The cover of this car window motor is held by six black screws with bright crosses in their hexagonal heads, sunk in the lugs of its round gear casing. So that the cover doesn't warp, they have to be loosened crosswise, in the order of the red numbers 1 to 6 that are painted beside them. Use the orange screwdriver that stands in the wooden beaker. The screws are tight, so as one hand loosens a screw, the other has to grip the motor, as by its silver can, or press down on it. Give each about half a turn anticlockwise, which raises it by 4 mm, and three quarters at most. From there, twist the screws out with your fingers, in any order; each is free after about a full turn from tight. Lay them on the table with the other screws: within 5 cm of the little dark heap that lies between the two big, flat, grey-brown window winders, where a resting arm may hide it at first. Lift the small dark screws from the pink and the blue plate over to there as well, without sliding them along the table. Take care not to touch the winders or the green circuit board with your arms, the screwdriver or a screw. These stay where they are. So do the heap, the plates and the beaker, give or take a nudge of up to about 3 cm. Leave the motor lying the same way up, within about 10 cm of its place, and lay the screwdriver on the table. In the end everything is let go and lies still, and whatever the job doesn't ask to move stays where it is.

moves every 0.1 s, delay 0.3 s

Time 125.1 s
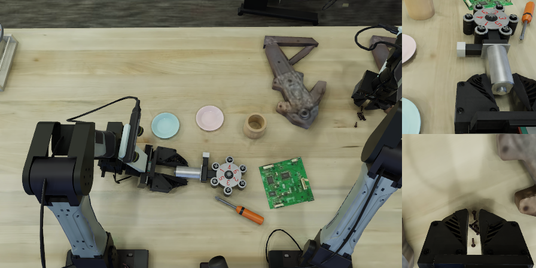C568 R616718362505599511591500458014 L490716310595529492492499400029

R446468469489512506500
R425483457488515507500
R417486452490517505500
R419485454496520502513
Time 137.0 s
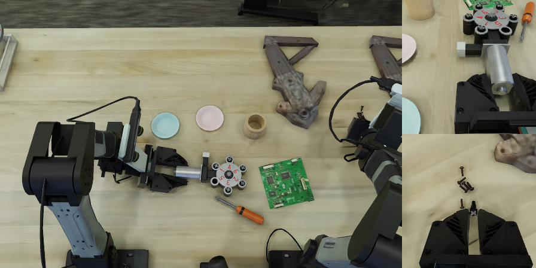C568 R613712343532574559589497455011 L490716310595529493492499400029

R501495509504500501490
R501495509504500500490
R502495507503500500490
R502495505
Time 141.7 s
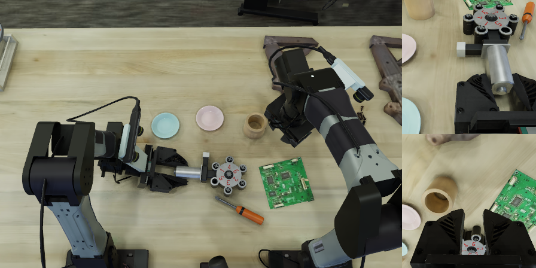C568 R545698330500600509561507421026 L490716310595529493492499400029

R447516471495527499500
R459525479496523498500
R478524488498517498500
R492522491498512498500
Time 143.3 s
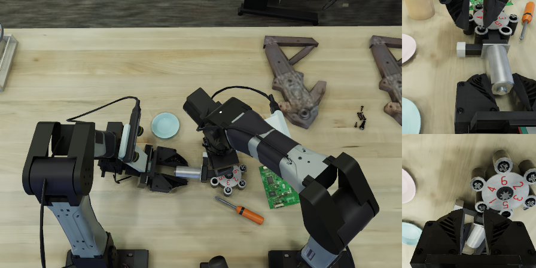C568 R508709317496600504526505403026 L490716310595529493492499400029

R509502489496499495500
R509502489496500496500
R508502491496500496500
R506501495498500497500
R503500499
R500498503
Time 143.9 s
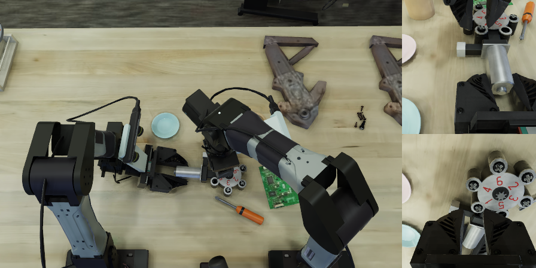C568 R509710315498600501526502404026 L490716310595529492492500400029

R500498503
R500498503
R500498502
R500498502
R500498502
R500498502
R500498502
R500498502
R499498502
R499498502
R498498501
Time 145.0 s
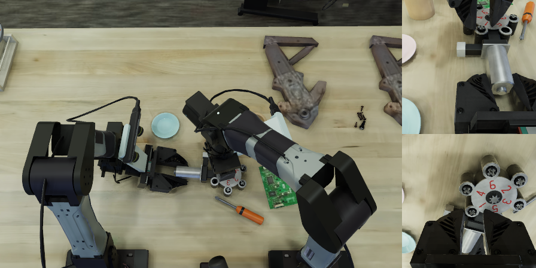C568 R510711314501600499527499404026 L490716310595529492492500400029

R497498501
R497497501
R497496501
R498496501500500501492
R498497501500500501492
R498497501500500501495
R498497501
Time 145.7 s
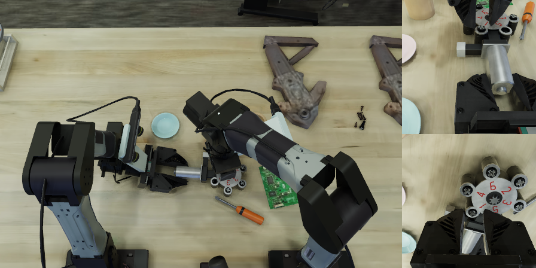C568 R511710314501600500527500404025 L490716310595529492492500400029

R498497501
R498497501
R498497501
R498497501
R498499500
R499501499
R500503499
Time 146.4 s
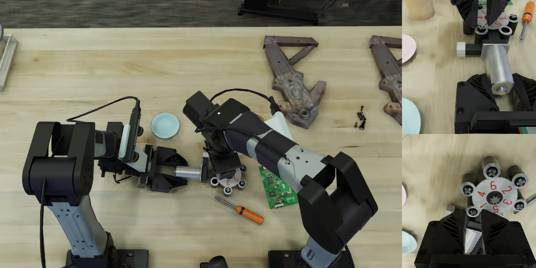C568 R510710314501600500527500404019 L490716310595529492492500400029

R499505499
R499505499
R499505499
R500505499
R499505499
R500505499
R500504498
R501504498
R502504498
R502504498
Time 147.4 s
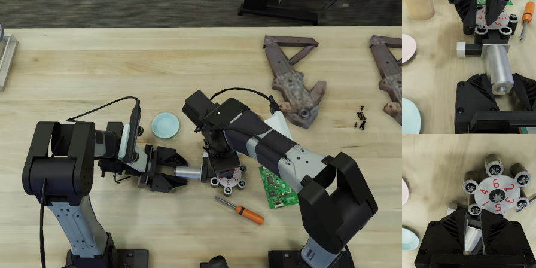C568 R510710315500600501527501404019 L490716310595529492492500400029

R501503499
hold
hold
hold
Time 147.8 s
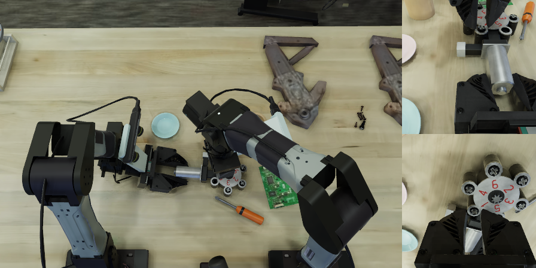C568 R510710314500600500527501404019 L490716310595529492492500400029

R500501500499500500481
R500501500499500500481
R500501500500500500489
R499501500499500500490
R499501500499493500490
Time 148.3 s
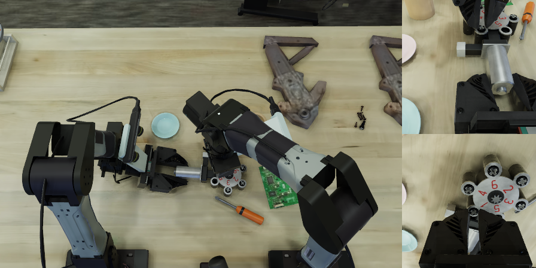C568 R510710314500600500527500404011 L490716310595529492492499400029

R499501501500487500490
R499500500500469500490
R498500501499453500490
R498500501499437499490
R498500501499427499490
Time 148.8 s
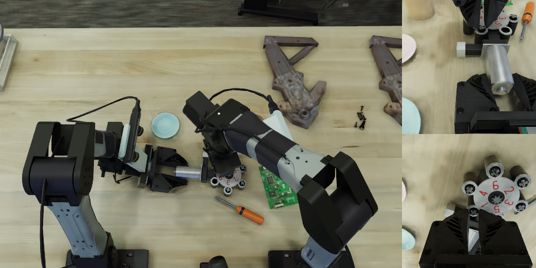C568 R510710314500600500533501406011 L490716310595529492492499400029

R498500500500421500490
R499499501500418500490
R499500501500416500490
R499499500500416499490
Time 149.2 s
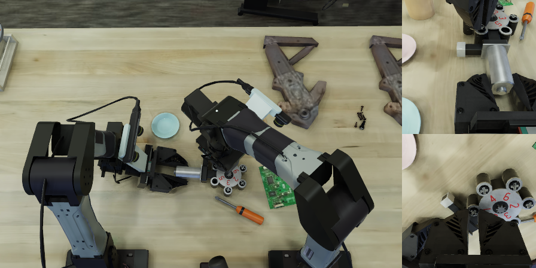C568 R509710315500600500578500437011 L490716310595529492492499400029

R499499500500415499490
R499499500501415498490
R500499500501415498490
R500499499501415498490
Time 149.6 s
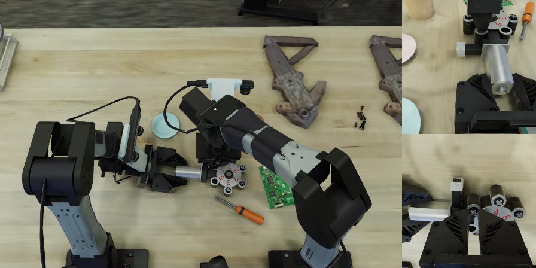C568 R509710315498600499599502510011 L490716310595529492492499400029

R501499499501415498490
R501499499501415498490
R501499499501415498490
R502499499501415499490
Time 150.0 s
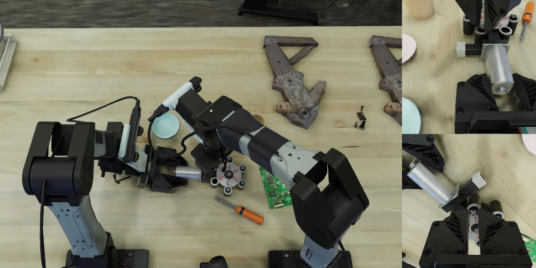C568 R508710315499600499562501578011 L490716310595529492492499400029

R502499499501414499490
R503499500501414499490
R504499500501419499490
R504499500502424499490
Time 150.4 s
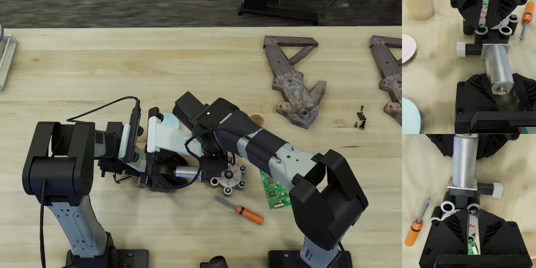C568 R508710314500600498487502599011 L490716310595529492492500400029

R503499501502438500490
R503498502502450500490
R502487502502467500490
R502475502502480500490
